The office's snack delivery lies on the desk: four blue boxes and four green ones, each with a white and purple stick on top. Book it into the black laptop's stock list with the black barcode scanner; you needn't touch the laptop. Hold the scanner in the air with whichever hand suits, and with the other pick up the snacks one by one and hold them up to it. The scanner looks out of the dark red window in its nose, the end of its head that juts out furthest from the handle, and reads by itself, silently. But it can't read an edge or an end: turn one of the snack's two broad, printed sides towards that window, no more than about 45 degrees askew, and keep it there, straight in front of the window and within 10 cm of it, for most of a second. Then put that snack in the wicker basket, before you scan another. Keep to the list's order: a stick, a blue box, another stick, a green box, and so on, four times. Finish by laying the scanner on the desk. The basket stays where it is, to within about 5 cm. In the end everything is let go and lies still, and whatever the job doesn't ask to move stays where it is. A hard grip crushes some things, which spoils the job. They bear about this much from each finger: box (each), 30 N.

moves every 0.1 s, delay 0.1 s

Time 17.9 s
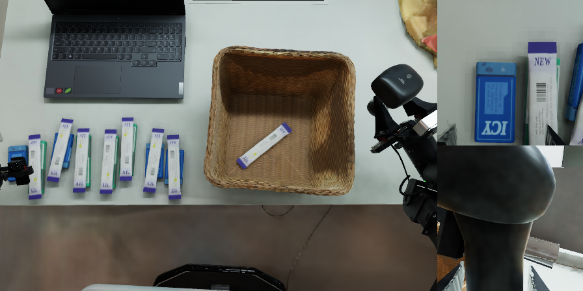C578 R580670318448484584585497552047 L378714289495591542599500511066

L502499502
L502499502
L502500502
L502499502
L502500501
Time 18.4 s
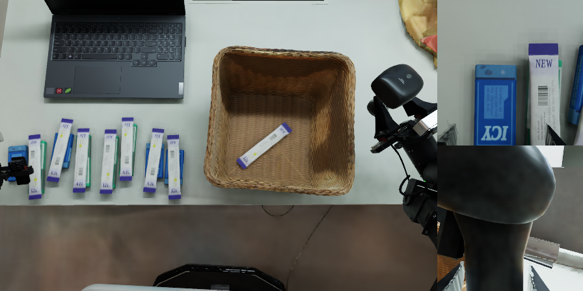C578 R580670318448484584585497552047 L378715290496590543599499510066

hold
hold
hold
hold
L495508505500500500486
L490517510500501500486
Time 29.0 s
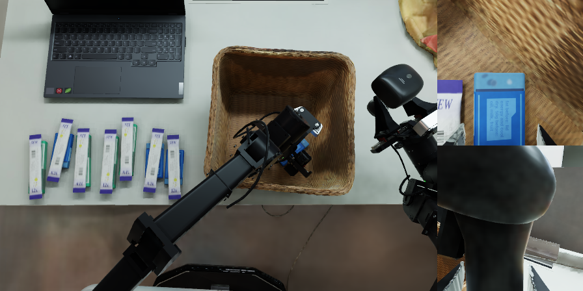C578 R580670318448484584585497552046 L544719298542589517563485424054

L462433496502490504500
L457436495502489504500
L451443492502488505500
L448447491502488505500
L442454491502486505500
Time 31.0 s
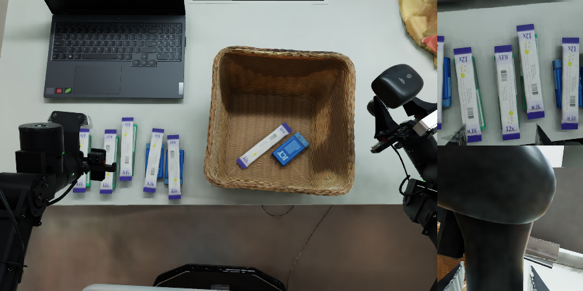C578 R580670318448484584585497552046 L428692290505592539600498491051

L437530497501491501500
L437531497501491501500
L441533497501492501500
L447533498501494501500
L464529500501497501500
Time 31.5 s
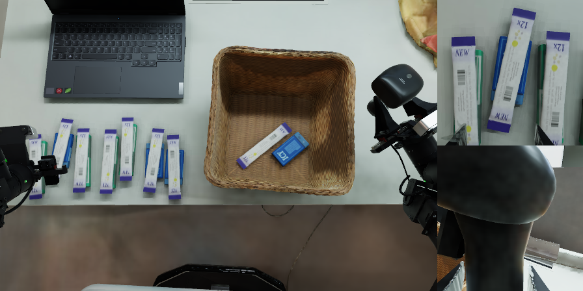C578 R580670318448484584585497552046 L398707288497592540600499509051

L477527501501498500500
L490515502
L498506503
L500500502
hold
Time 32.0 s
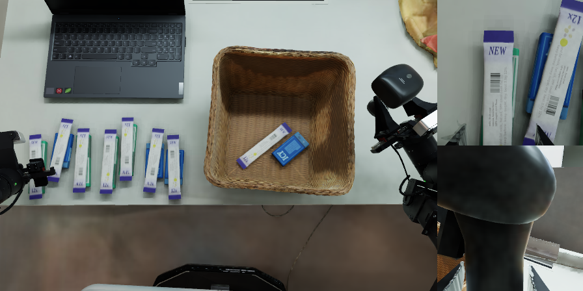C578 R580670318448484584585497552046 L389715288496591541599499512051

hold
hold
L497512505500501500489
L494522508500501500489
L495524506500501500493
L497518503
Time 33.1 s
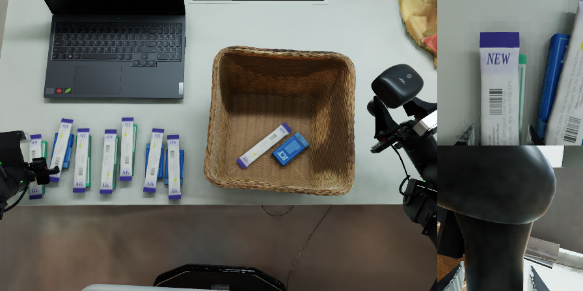C578 R580670318448484584585497552046 L388723290497591541599499511040

hold
L500501499499500500480
L500500499499500500480
L500500499500500500488
L500500499500500500493
L500501499499500500493
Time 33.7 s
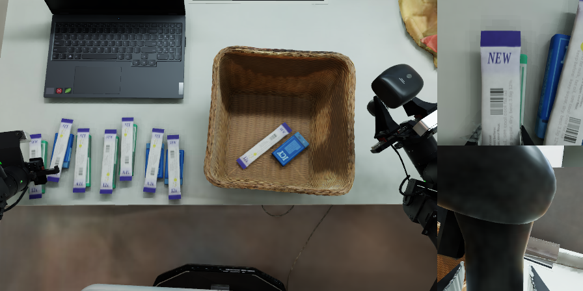C578 R580670318448484584585497552046 L388723291497591541599499511027

L500501499499500500493
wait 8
L500489499
L500476499
L500468499
L499465503503500501490
L500477503
L500488502502500501504
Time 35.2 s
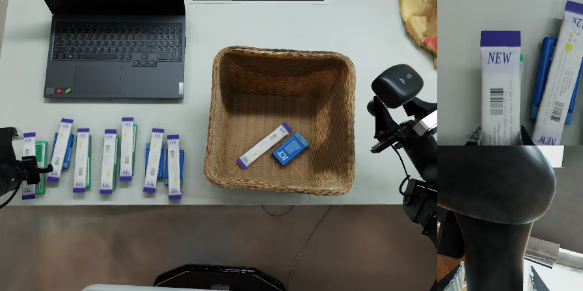C578 R580670318448484584585497552046 L388715289497592539599499511027

L499493503
L498493504503500501500
L498492505503500501500
L498492505503500501500
L499494504503500501500
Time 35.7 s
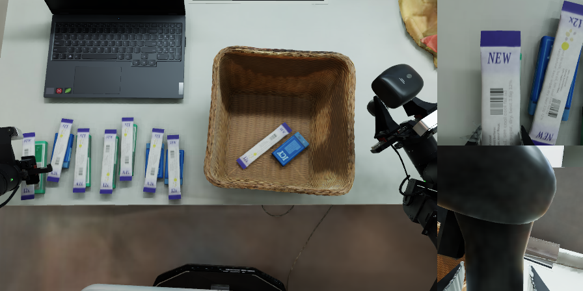C578 R580670318448484584585497552046 L388714289497592538599499511027

L499496502
L500498502
hold
hold
L517493502503502498490
L533485503505504497490
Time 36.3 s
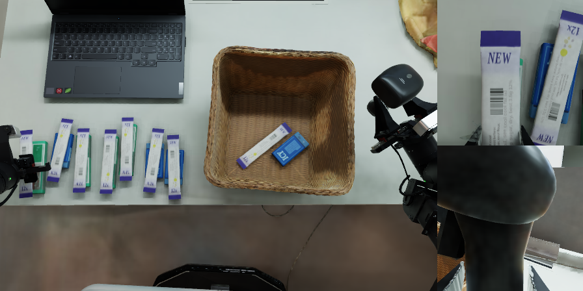C578 R580670318448484584585497552046 L388712290496591540599500511027

L553475506509507495490
L564471506510509494490
L570470506511509493490
L569470506511509493490
L568470506511508493490
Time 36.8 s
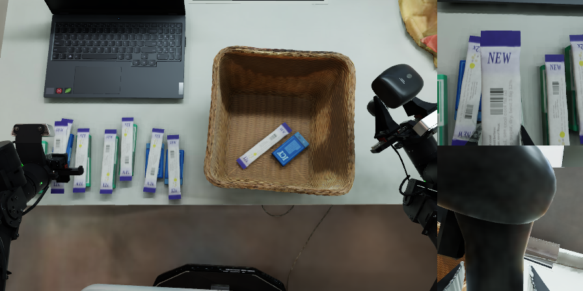C578 R580670318448484584585497552046 L416699292509584553600492495027

L567469507511508493490
L566469507511507494490
L565468508511507494490
L565466509513507494490
L565465510513507494490
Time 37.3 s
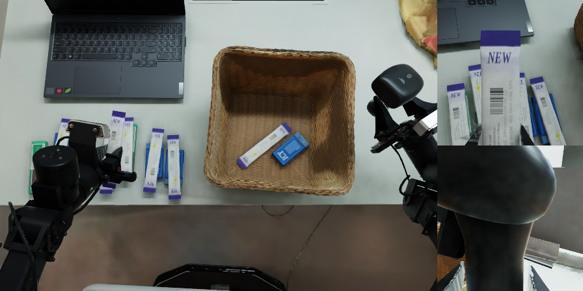C578 R580670318448484584585497552046 L450685292528573563596484476027

L565466510513506494490
L565467511513506494490
L566469510513507494490
L566468510513507494490
L567468511514507493490
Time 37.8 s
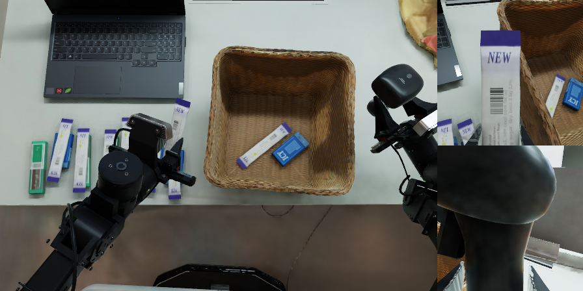C578 R580670318448484584585497552046 L482671294544557569589481459027

L568469511514507493490
L568471510514507493490
L569471510515507493490
L569473510515507493490
L569473509515508493490
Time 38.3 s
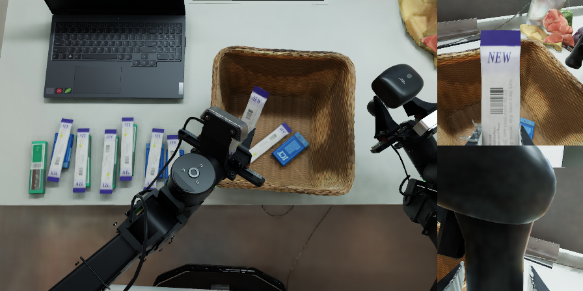C578 R580670318448484584585497552046 L516659296560537570579481442027

L569474509516508493490
L570474508516508493490
L566476507515507493490
L561478506514507494490
L546481506511505495490
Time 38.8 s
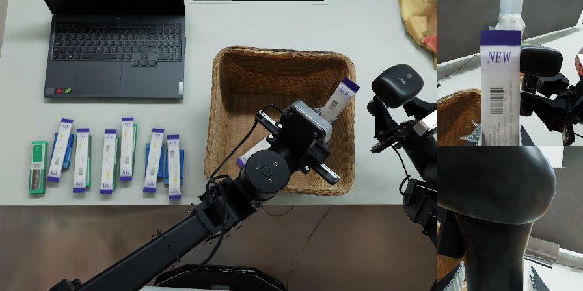C578 R580670318448484584585497552046 L550650298573516566568487428027

L534486504509504496490
L517491502505502498490
L506494501503501499490
L501495500
L500496500
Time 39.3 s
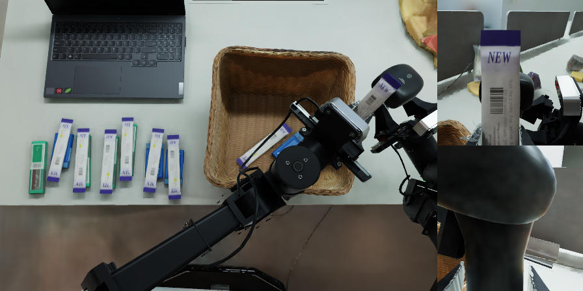C578 R580670318448484584585497552046 L562647298577508563564491423027

L500497501
L500497501
L500497500
hold
hold
hold
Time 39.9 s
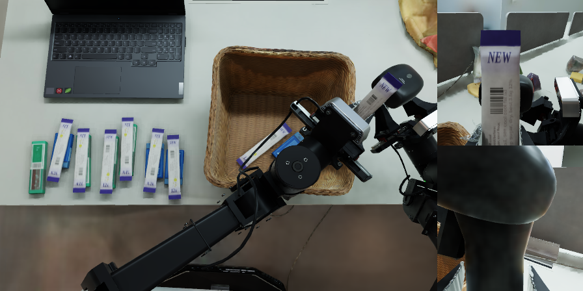C578 R580670318448484584585497552046 L562646298577507563563491423027

hold
hold
L490512500496500505490
L479525500492500510490
L468541498486502517490
L459547500483501520490
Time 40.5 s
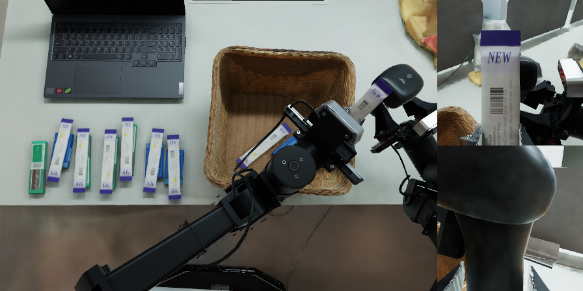C578 R580670318448484584585497552046 L558652298577517562563492423027

L460555501481502523490
L465560501480503525490
L469564501479503526490
L472565501480503526490
L474571501479503526490
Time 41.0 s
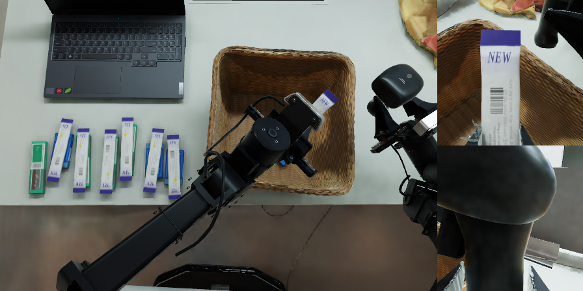C578 R580670318448484584585497552046 L542676301564558550565494424027

L474573500480503526490
L477573498482503524490
L479573496483502522490
L484564495488501516490
L488556494492501512490
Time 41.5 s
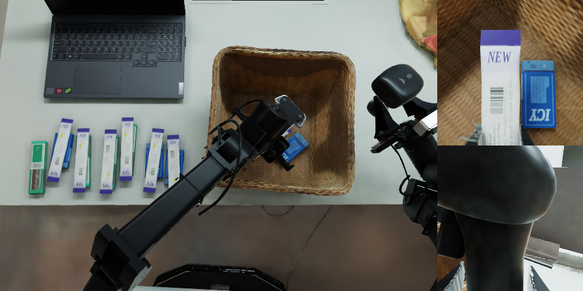C578 R580670318448484584585497552046 L532709303539587529564498423027

L494538496496501506490
L497528498498500503490
L497515499499500502514
L498507499500500501512
L497503499500500501508
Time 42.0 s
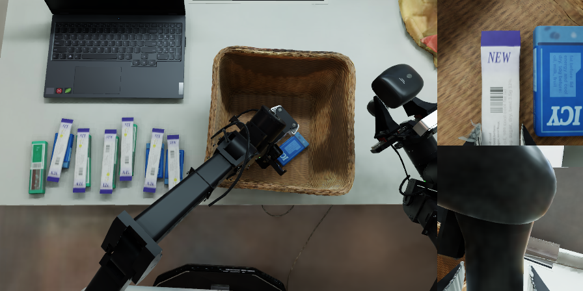C578 R580670318448484584585497552046 L530723302533591525563498422033

L496503498
L496501498
L496501498
L497499498
L498499498
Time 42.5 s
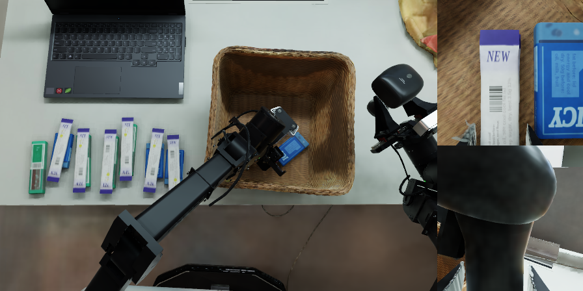C578 R580670318448484584585497552046 L530725302533591525562499422037

hold
hold
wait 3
L500482499500499501500
L499465499501498502500
L496444496502495503500
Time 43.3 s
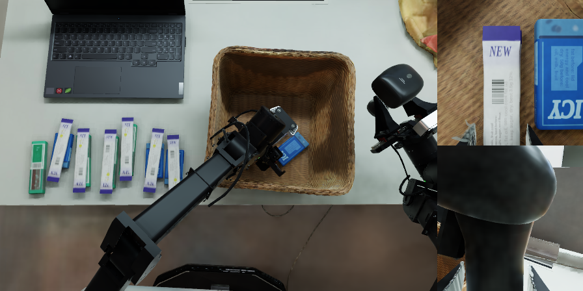C578 R580670318448484584585497552046 L529721302531592525563500422037

L493434492503493504500
L481431488503490505500
L471435487502489505500
L457444487501487505500
L448452486501486504500
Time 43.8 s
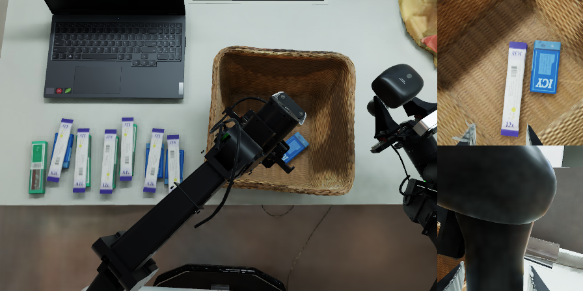C578 R580670318448484584585497552046 L523689299524591534571508430037

L438463489501485502500
L433471491502485501500
L430486493501485499519
L430495494502485498519
L431505495501486498512
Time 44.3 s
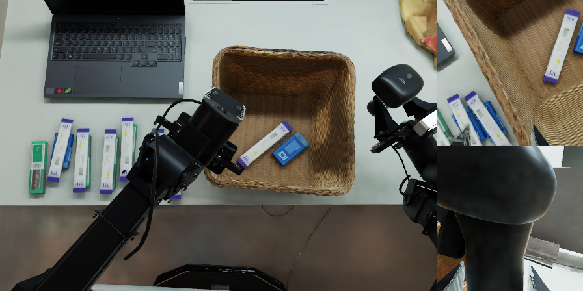C578 R580670318448484584585497552046 L491674294513591540585511448050

L433511495502487497500
L434518495501488497500
L435520496501489496500
L437522497501489496500
L437524496501490497500
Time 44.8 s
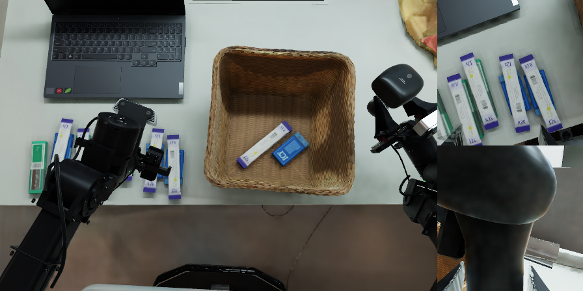C578 R580670318448484584585497552046 L456680291506590542595508469056

L437526496501491497500
L437528496501491497500
L437529497501491497500
L438530497501492497500
L438532497502492497500
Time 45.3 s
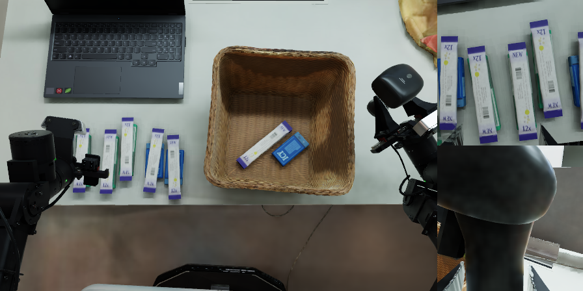C578 R580670318448484584585497552046 L423694289502591542599504488056

L439533497502493497500
L443534499502494498500
L448535499501494498500
L464533501501496498500
L478529502
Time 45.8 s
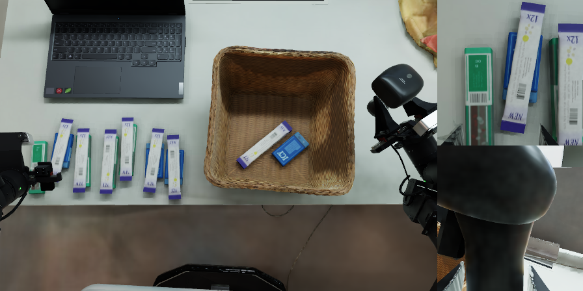C578 R580670318448484584585497552046 L394709286498590543600501504056

L492517504
L499507504
L501502504
L502503503
L502503502
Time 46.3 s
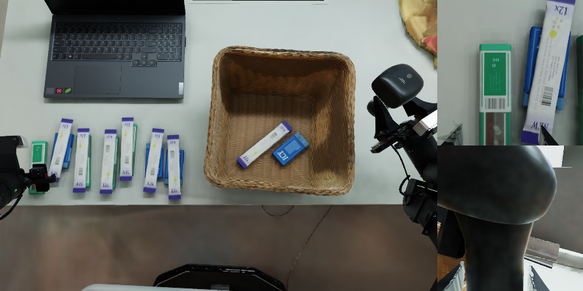C578 R580670318448484584585497552046 L391714286498590543600500504056

L502503502
L501502502
hold
hold
hold
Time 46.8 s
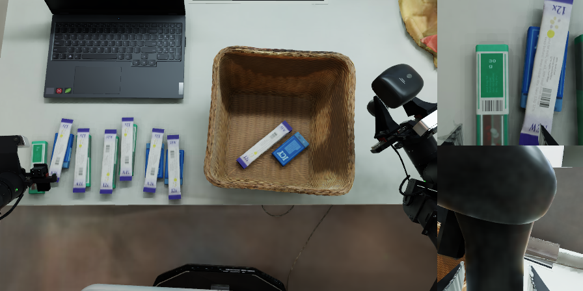C578 R580670318448484584585497552046 L391715287499590543600499503056

hold
L495508505500499500486
L489516511500499500486
L490523509500499500491
L493525507
L498520503
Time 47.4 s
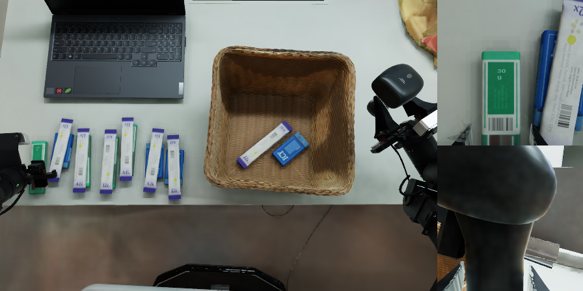C578 R580670318448484584585497552046 L388722290499590543600499504043

L499515501
L499506501501500500483
L500503500500500500483
L500501499500500500490
L500502499500500500493
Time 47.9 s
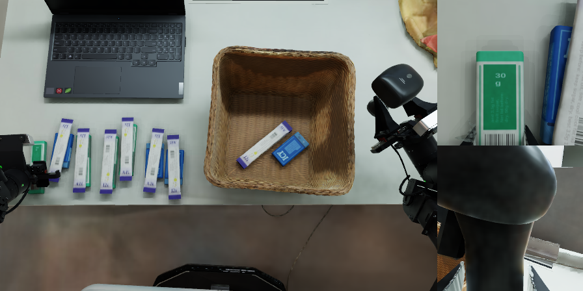C578 R580670318448484584585497552046 L388726291499590544600499504033

L501501499500500500493
L500501499500500500493
L501501499
L501501499
L501501499
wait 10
L501483499
L503465499501501499490
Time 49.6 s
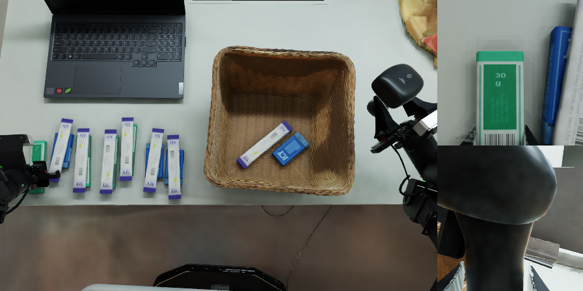C578 R580670318448484584585497552046 L388726290499590544600499504033

L512442503506504498490
L522429508510506497490
L541434508512508495490
L556444508512509494490
L566455508513510493490
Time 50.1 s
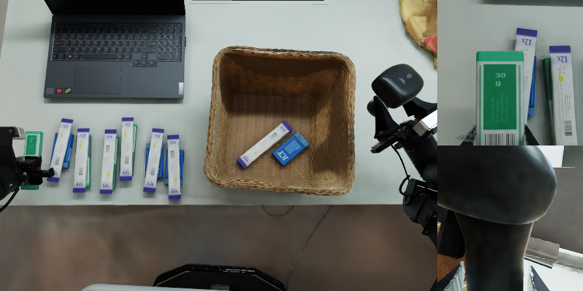C578 R580670318448484584585497552046 L399702291506586551600495496033

L568460509514509492490
L569464509514508492490
L569465511515508492490
L569466512515507493490
L568466512515507494490
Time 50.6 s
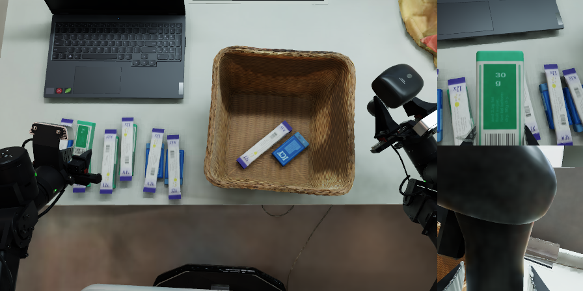C578 R580670318448484584585497552046 L433687292525574562596486478033

L568466512516506493490
L569466512516506493490
L569467512516506492490
L569466513516506492490
L570464514516506492490
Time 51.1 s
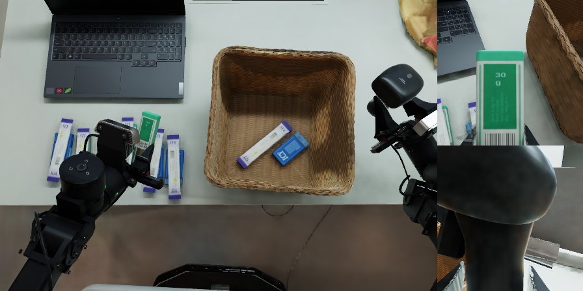C578 R580670318448484584585497552046 L467677293541559569590482461033

L570462514516506491490
L571463513516506491490
L571463512516507491490
L571462512517507491490
L571461511517507490490
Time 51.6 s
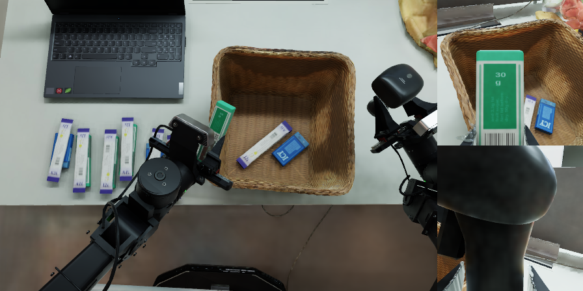C578 R580670318448484584585497552046 L502667295556542571582483445033

L570461511516506490490
L570461510516507490490
L570461509516507491490
L570461508516507491490
L565463507516507491490
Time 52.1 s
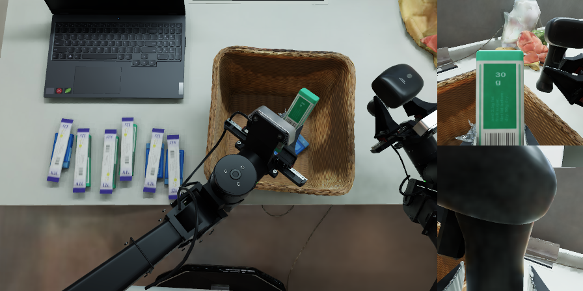C578 R580670318448484584585497552046 L537656297569522568572485432033

L560464506515507491490
L545469505512505493490
L533472503510504494490
L516478501507502495490
L505483500504501496490
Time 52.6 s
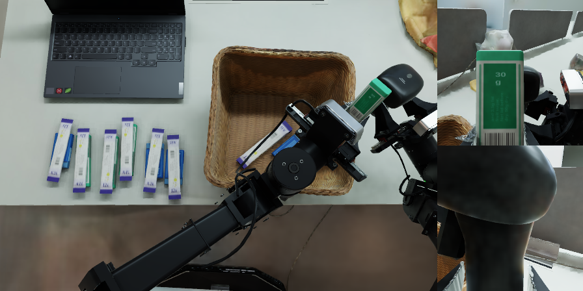C578 R580670318448484584585497552046 L561649299576507564564491424033

L500484500503500497490
L499484500503500496490
L499486500503500497490
L499487500503500497490
L499488500503500497490
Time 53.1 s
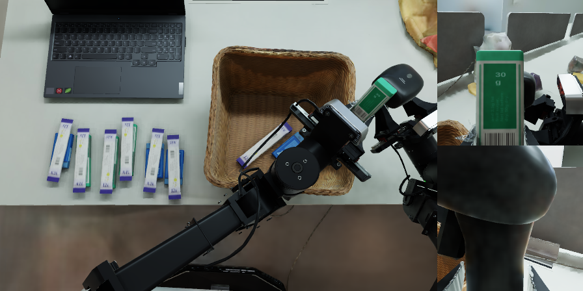C578 R580670318448484584585497552046 L562648299577506564564491424033

L499491500
L499494500
L499497499
L500497499
L500498500
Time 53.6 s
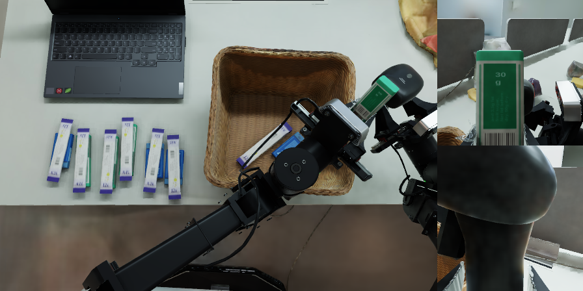C578 R580670318448484584585497552046 L562646299577503564564491424033

hold
hold
hold
L489513502496500506490
L479526505492500511490
L469544509487501518490
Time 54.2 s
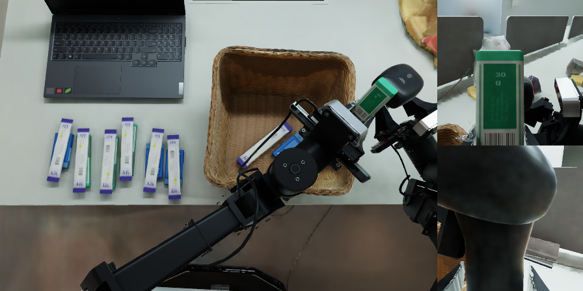C578 R580670318448484584585497552046 L560648298577507563563492423033

L461555514485500522490
L461563515483501525490
L464565515482501526490
L468565515482502527490
L470568517481502527490
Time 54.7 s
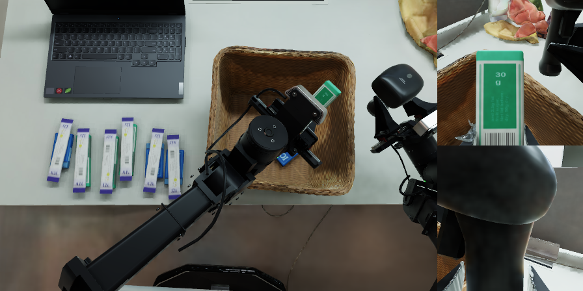C578 R580670318448484584585497552046 L544670307569545557565497424033

L471574515480502528490
L472576513480501528490
L477577509482501526490
L480579506483501525490
L486572501487501519490
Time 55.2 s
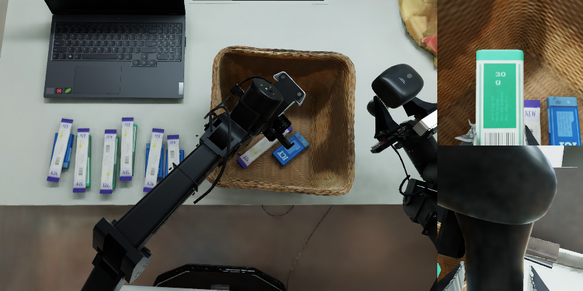C578 R580670318448484584585497552046 L533701316544580541564504423033

L489564497490500514490
L494543498495500508490
L496530499498500504490
L497517500499499502514
L497509500499499502513
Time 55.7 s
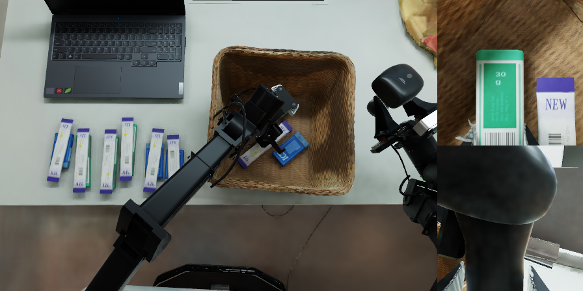C578 R580670318448484584585497552046 L530724316532589531562505422034

L498502500500499501509
L497506499
L496507498498499503500
L496505498
L496506498
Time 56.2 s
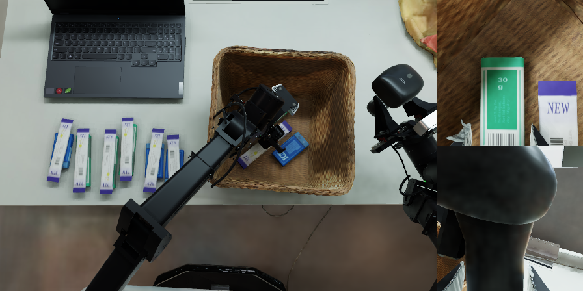C578 R580670318448484584585497552046 L530723317532589532562506422044

L497506498
L498504498
L499502499
hold
hold
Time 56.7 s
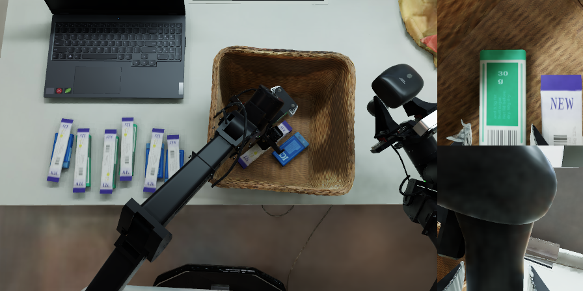C578 R580670318448484584585497552046 L529725316530590531563506422044

hold
L500482497501499500500
L500464494502499500500
L498441487505496500500
L496424481507495500500
L487419479508492501500
L478426478506491501500
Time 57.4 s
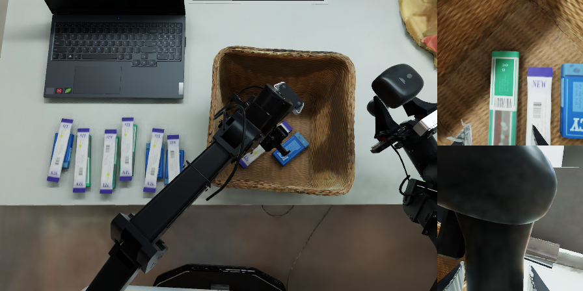C578 R580670318448484584585497552046 L528704311528588538566511426044

L461436480503489501500
L451442482502488500500
L437456486501486500500
L431468488499486499500
L427484490498487498506
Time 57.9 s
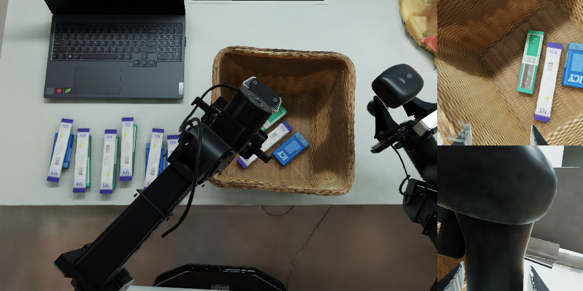C578 R580670318448484584585497552046 L508678303520587545577515438044

L426493492499487497506
L428504493499489496500
L431510495499490495500
L432516496499491496500
L433520496499491496500
